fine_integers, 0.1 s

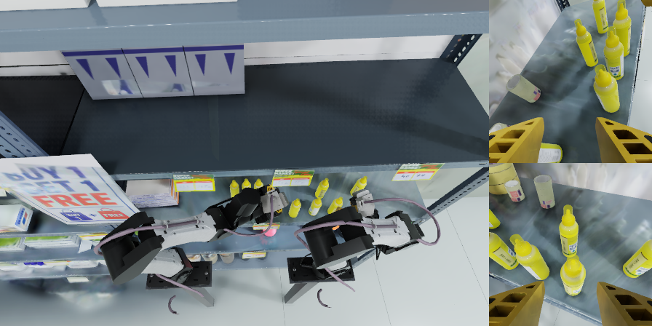R 163 -318 124, 81 30 -50, 34 -94 -1, 44. L 200 -90 135, 51 -73 -45, -85 -36 -37, 45. Camera -183 16 984, 52 -1 -85, -4 -100 -1
16292,-31848,12369,-25380,-4420,-14566,4450,19978,-8987,13517,18872,-15850,14626,4495

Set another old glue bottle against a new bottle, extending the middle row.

16317,-31852,12404,-25362,-4409,-14601,4474,18357,-10168,12014,18409,-14618,13219,4530
